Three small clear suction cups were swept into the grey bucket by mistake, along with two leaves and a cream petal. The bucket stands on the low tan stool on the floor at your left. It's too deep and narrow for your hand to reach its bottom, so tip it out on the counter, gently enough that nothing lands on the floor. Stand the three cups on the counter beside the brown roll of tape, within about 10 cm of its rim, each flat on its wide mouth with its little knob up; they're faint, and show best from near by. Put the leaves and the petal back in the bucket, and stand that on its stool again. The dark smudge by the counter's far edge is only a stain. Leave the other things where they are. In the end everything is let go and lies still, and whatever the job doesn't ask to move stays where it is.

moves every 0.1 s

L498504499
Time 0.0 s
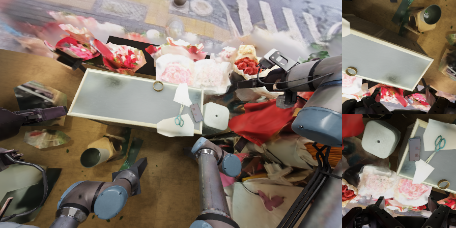C573 R588595316490589545402501478088 L408592277488588546402499478088

L496508498501501500500
L490519495501502500500
L484529492502503499500
L476545487503505499500
L469558483504507498500
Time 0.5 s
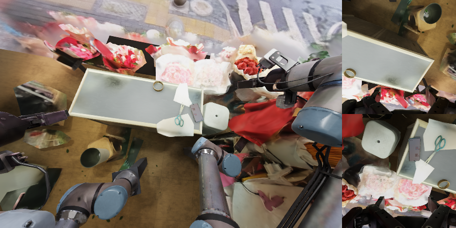C573 R588595316490589545402501478088 L404598275490588547402500480088

L461572479505508498494
L456582476506510498494
L452589473506510498491
L450594472507511498490
L449596470507511498492
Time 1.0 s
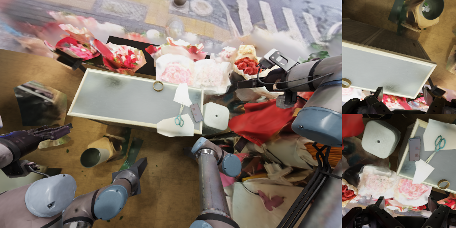C573 R588595316490589545402501478088 L391623268497585552401503490081

L449596470507511498494
L449597469507511498493
L449597469507511498495
L449597469507511498494
L449597469507511498495
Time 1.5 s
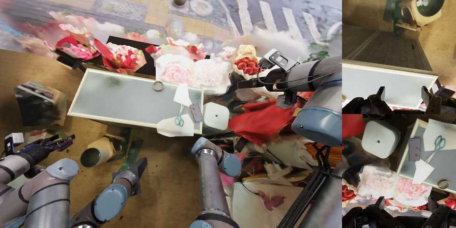C573 R588595316490589545402501478088 L375652260506581558400506502074

L449597469507511498494
L449597469507511498495
L450597469507511498493
L450597470507510498494
L449597470507510498493
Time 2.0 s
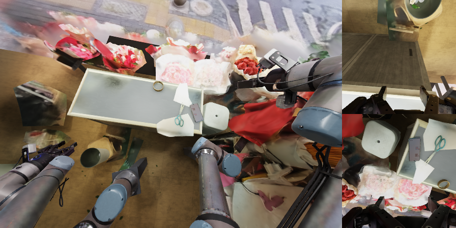C573 R588595316490589545402501478088 L360681251515577562401507514067

L449598470507510498495
L448598470507511498494
L448599471507511498495
L448599471507511498493
L449599471507511497495
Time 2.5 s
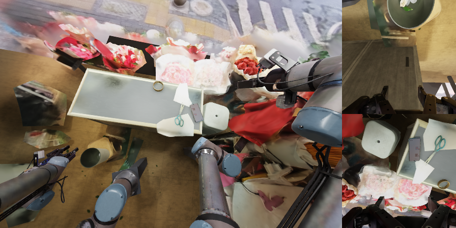C573 R588595316490589545402501478088 L344710243524572565404508526061

L449599470507511497493
L449599470507511497494
L452595471507510498494
L454591473506510498495
L460579477505508498495
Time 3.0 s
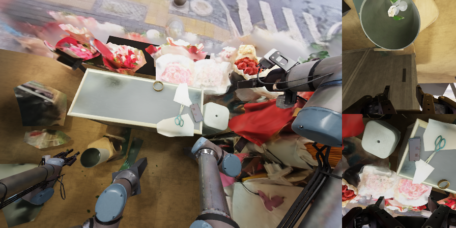C573 R588595316490589545402501478088 L329739234533567566407509537054

L465568480505507498500
L474552484504506499500
L481539488503504499500
L488525492502503499500
L493515496
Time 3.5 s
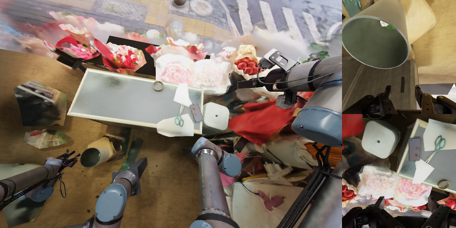C573 R588595316490589545402501478088 L322754230537564567410509542051

L496508498
L498504499
L499502499
hold
hold
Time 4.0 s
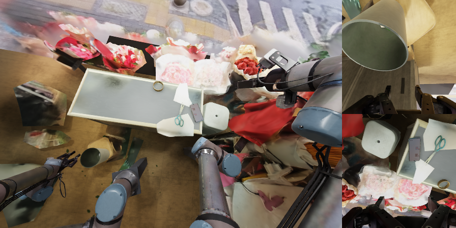C573 R588595316490589545402501478088 L321755229538564567410509543051

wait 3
L500504500
L499509500
L497522499
L495534498
L495544497500500501494
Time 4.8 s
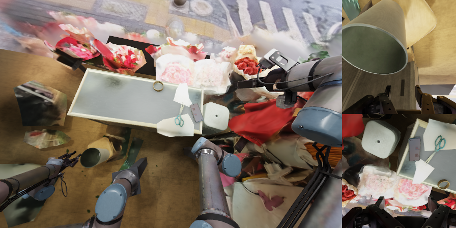C573 R588595316490589545402501478088 L320760229538564567410509543051

L495551497500500501494
L496552497500500501492
L497550498
L498544499500500500493
L499539499
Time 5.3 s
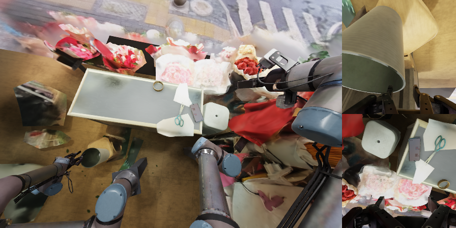C573 R588595316490589545402501478088 L319774228538564567410508543043

L500530500
L500522500
L500514500500500500460
L500508500500500500460
L500504500500500500460
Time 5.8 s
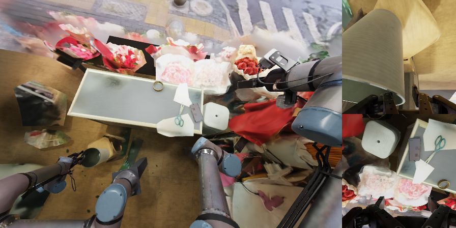C573 R588595316490589545402501478088 L319781228538564567410509543035

L499502500500500500460
L499500500500500500471
L499500500499500500486
L500500500499500500493
L501500500499500500493
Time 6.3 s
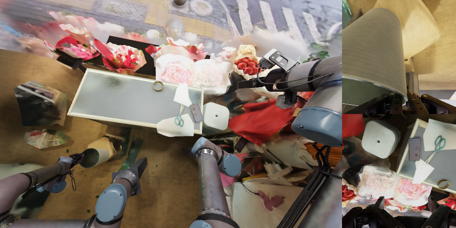C573 R588595316490589545402501478088 L319781228538564567410509543008

L501500500499500500493
hold
hold
hold
L501496499
L501493499
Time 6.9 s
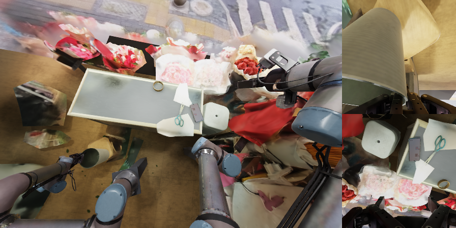C573 R588595316490589545402501478088 L319781228538564567410509543008

L501482499
L499471500500499500493
L497453502501497501493
L495438504501496502493
L494421506501493503493
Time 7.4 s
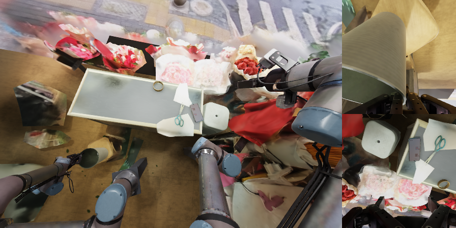C573 R588595316490589545402501478088 L319772228537564567409509541008

L492409507500490503493
L490398509500487504493
L489391510500485504493
L488386512501484505493
L488383512501483505493
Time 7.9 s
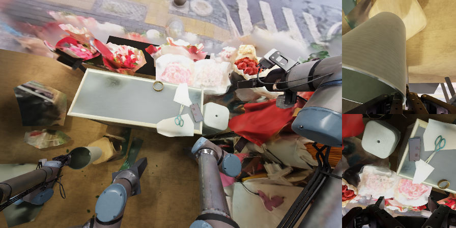C573 R588595316490589545402501478088 L316743231525565571404505529008

L488382512501483506493
L489382512501482506493
L489382512501482506493
L489382512501482505493
L489382512501482505493
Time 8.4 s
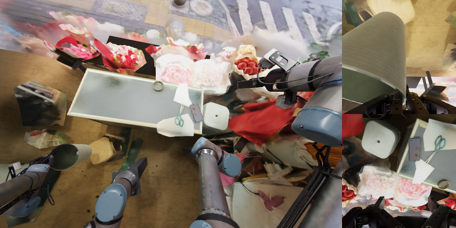C573 R588595316490589545402501478088 L312708234508566575401500511008

L489382512501482505493
L489381512501482506493
L489381512500482506493
L489381512500482506493
L489381512500482506493
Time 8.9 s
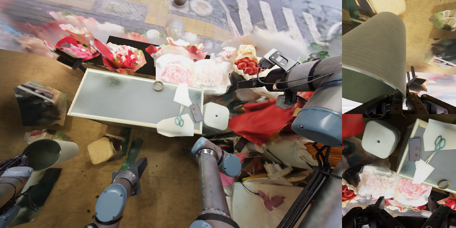C573 R588595316490589545402501478088 L308674238490566575401494492008

L493384513500482506493
L497387514500482506493
L508395519500482507493
L519403523499482509493
L536416530497483511493
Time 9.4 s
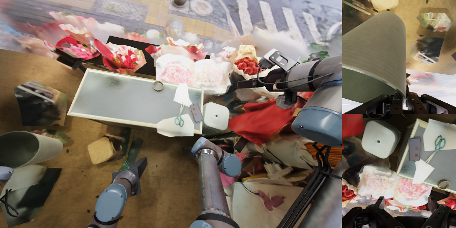C573 R588595316490589545402501478088 L308642243472565570404487474008

L549425536495483513493
L565437542494483514493
L576445546493484515493
L584451549492484516493
L589455550492484517493
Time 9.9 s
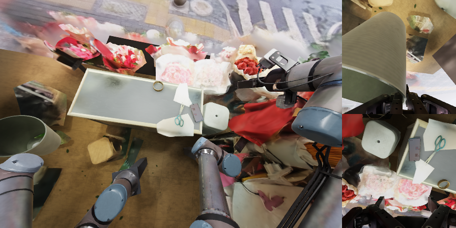C573 R588595316490589545402501478088 L327623257452565558413471460008

L591459550491484517493
L593461550491485518493
L594467549490487519493
L595471548489489520493
L597480547488492522493
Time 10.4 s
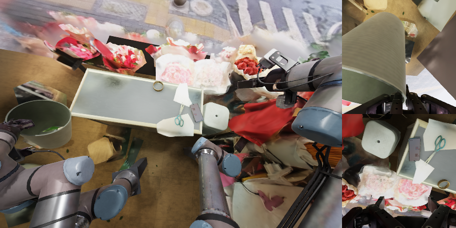C573 R588595316490589545402501478088 L355615272433562541426452452007

L598486546487495523493
L600493546486499524494
L601500546484501524494
L603506546483503524494
L605511546482504525494
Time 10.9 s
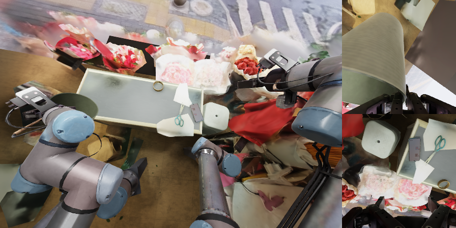C573 R588595316490589545402501478088 L384615286420552529440430460007

L606513546481504525494
L606515545481505525494
L603517544481505524494
L600521543481504523494
L596526541481504523494
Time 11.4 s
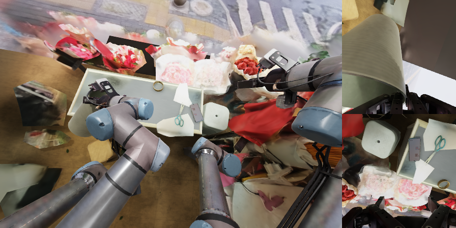C573 R588595316490589545402501478088 L415620300410536524459411479007

L592531539481504523494
L586537536482504523494
L581541534483505522494
L572544532484505522494
L566545530484505522493
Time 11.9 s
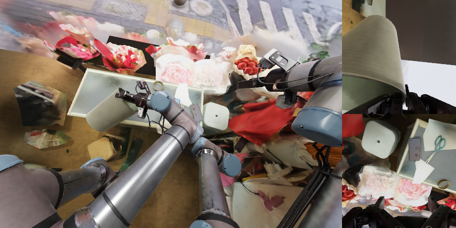C573 R588595316490589545402501478088 L441631312404519523480402498007

L556543526485505520493
L548541523486505519493
L537535519488505516493
L528529515490505514493
L519522511493504511493
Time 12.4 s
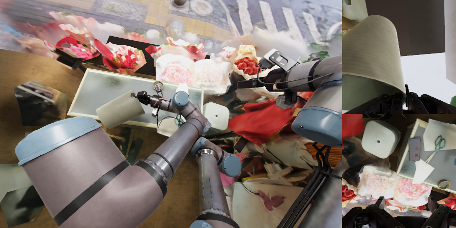C573 R588595316490589545402501478088 L454643319404504526499401512007

L513515508495503508493
L508509505497502505493
L505505503498501503493
L503502501
hold
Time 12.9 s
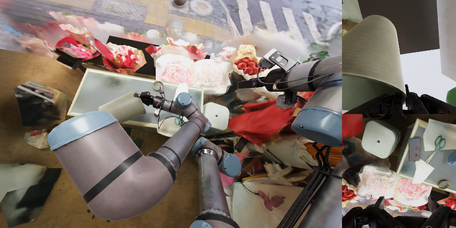C573 R588595316490589545402501478088 L457646320404500528505401515007

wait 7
L499500500
L498500501499500501493
L497500503497500502493
L496501505495500503493
L494502508493499505493
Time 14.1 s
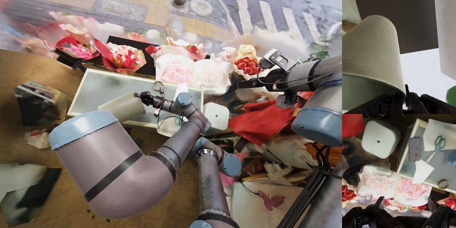C573 R588595316490589545402501478088 L457646320404499528506402518007

L493503510492499506493
L490503511491499506493
L488504512490499507493
L485504511490498506493
L482505511490498506493
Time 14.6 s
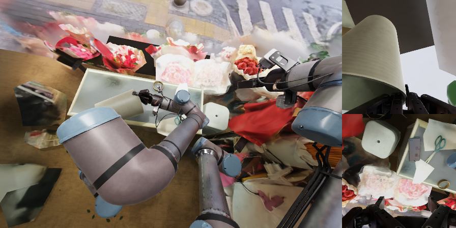C573 R588595316490589545402501478088 L453646323404495527512404527007

L480505510491498506493
L478505510491498506493
L478505510491498506493
L477505510491498506493
L477505510491498506493
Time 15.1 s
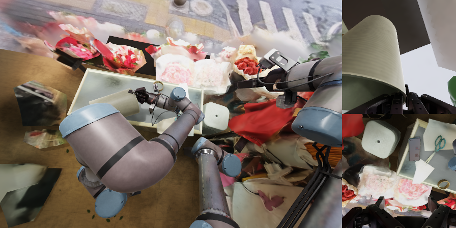C573 R588595316490589545402501478088 L447647326404492526517408536007

L477505510491498506493
L479506509491498506493
L481506509491498506493
L485507509490497506493
L488508509490497506493
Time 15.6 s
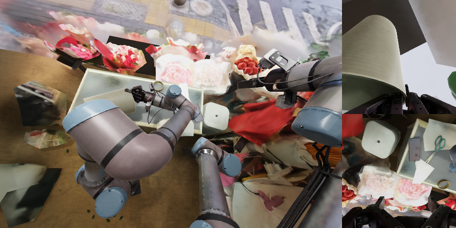C573 R588595316490589545402501478088 L441649329404488524522413544007

L491509510490496506493
L493509510491496506493
L495510510491496506493
L495510509491496506493
L496510509491496506493
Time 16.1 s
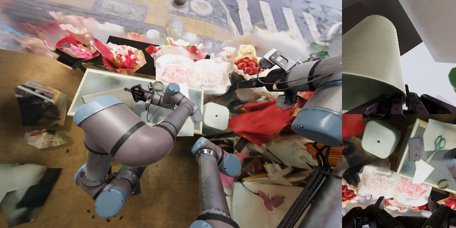C573 R588595316490589545402501478088 L439651332404485522525419553007

L496510509490496506493
L496510509490496506493
L496510509490496506493
L496510509490496506493
L496510509491496506493
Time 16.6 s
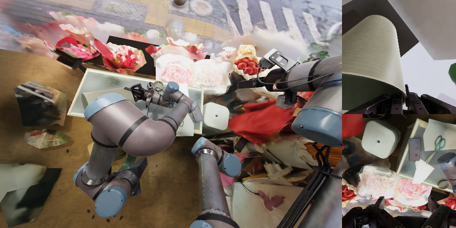C573 R588595316490589545402501478088 L438654334404481520527426562007

L496510508491496506493
L496509508491496506493
L493508507492497506493
L491507507493497505493
L488506505494498504493
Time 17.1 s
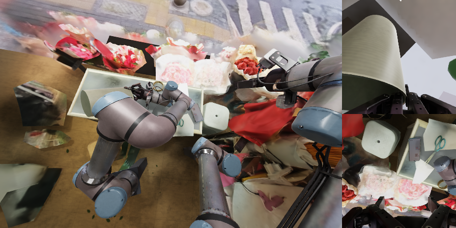C573 R588595316490589545402501478088 L436656336404477518529434569007

L486505503496498503493
L487503502497499502493
L489502501
L493502501
L495502501
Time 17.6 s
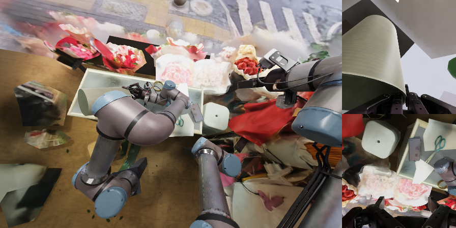C573 R588595316490589545402501478088 L433656337405476518530436571007

L497502500
L498502500
L499502500
hold
hold
hold
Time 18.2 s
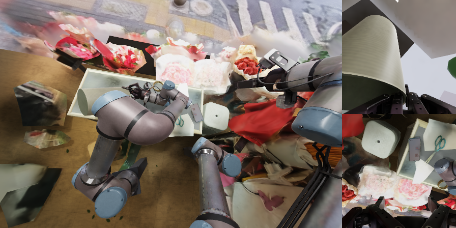C573 R588595316490589545402501478088 L433657337405475518530436571007

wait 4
R496502501 L498497499502500498493
R492505502499500500500 L497494497504500497493
R480512505497500501500 L491487493509501493493
R469519508496500501500 L486479490513502489493
R452529513493500502495 L477469484520502483493
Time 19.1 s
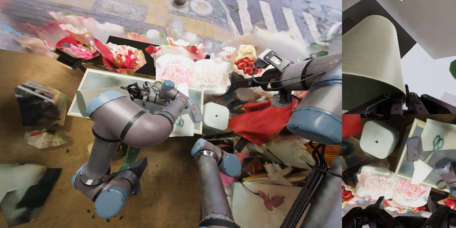C573 R584597317490589544402500478088 L431655336404479517527431567007

R438536516492501503495 L470461479525503478493
R423544520490501503492 L462453475529504473493
R413550522489501504490 L456448473532504469493
R405554523488501504493 L451446472532505466493
R401557524487501504494 L448446473532505465493
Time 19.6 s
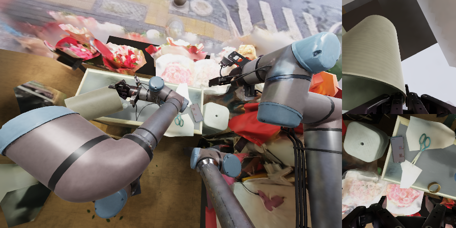C573 R562610323487593534402494479079 L419642329402502518506410544007

R399558524487501504494 L446447474529506464493
R398559524487501504500 L444448476527507464493
R398558524487501504494 L444449477526507465493
R398558524487500504494 L442449478525508465493
R398558524487500504493 L442451481524511465493
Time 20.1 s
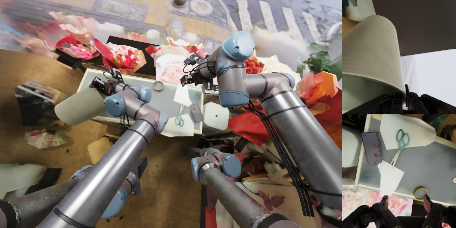C573 R532627331483596521403487481073 L404629322408530526475405520007

R398558525487500504494 L441452484523513465493
R398558525487501504493 L442455491522519468493
R398558525488501504494 L442458498522525470493
R401556524488501504494 L444463509521533475493
R405554523488501504494 L445467519520540479493
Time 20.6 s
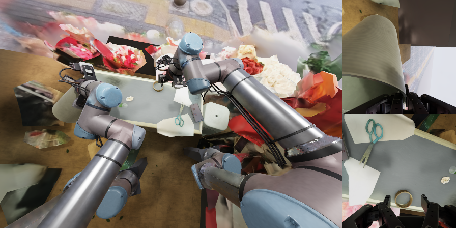C573 R502644339479597509403480484065 L391622320424549541450414511007

R416547520490500503495 L446472527522548484493
R427542517491500503500 L448475534524553488494
R444532513493500502500 L450478535528557493494
R459524509495500501500 L453481533532559497494
R473515506497500501500 L458484526537557501494
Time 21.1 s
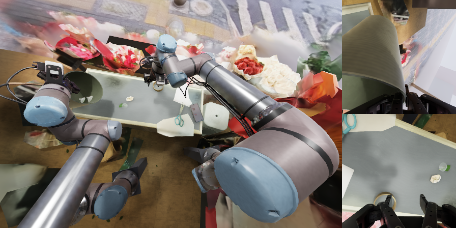C573 R482655344476597500404476486060 L379620329457550575441422519007

R484509503 L462489517540554504494
R491505502 L468495509541549504494
R496503501 L472501501541545504494
R498501500 L477505496536538503494
L482509492531532503494
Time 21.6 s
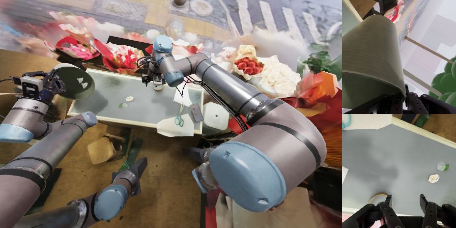C573 R479657344476597499404476487060 L369619334499515599449415513007

L487509491523523502494
L491508493516517502494
L495505495510510501494
L497503497506506501494
L499501498504503501494
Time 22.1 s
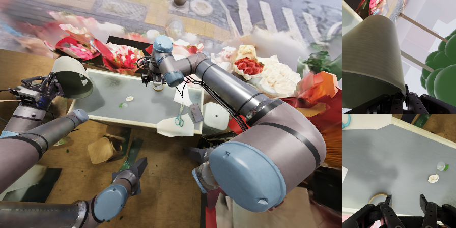C573 R479657344476597499404476487060 L367621333516499599452413507007

hold
hold
L500498499
L500498499
hold
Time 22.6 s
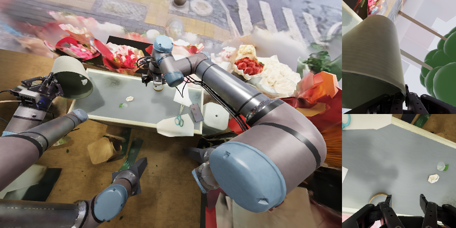C573 R479657344476597499404476487060 L366621332517497598453412506007

hold
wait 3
L504500500
L508501500500500501494
L519502499500499503494
L530503499501499505494
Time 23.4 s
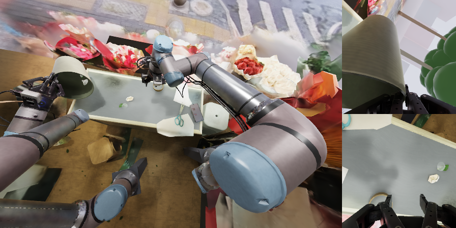C573 R479657344476597499404476486060 L368622332517498599453412506007

L546504497501498509494
L559506496502498511494
L573508495502497514494
L584509494503497516494
L590510493503497517494
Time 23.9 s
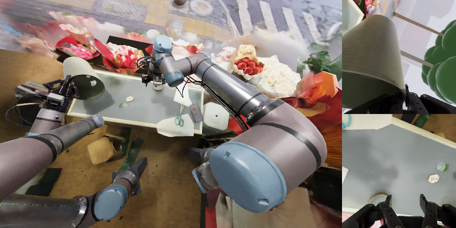C573 R479657344476597499404476487060 L386624331515498599464407503007

L594510493503497518494
L596510492503496518494
L596510492504496518494
L594511490504496518494
L592512489505496519494
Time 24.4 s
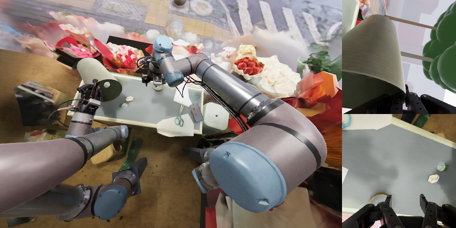C573 R479657344476597499404476487060 L415627330512497599482402499007

L586514486506497519494
L581517484506497520494
L574520482508497521494
L569523479509497521494
L563525477510497522494
